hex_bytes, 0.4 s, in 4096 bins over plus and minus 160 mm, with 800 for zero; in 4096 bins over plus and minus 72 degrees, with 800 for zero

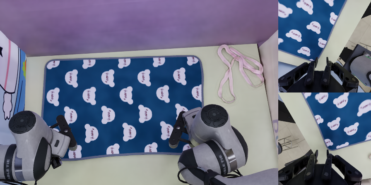R 199 1107 87, 2 98 -17, 39 15 91, 37. L -301 1116 71, 0 98 -18, 48 -16 -86, 38. Camera 1223, 0 96 27, 100 0 0

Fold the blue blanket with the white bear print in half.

87280BA538048015A193282D7C69E0805803A63940
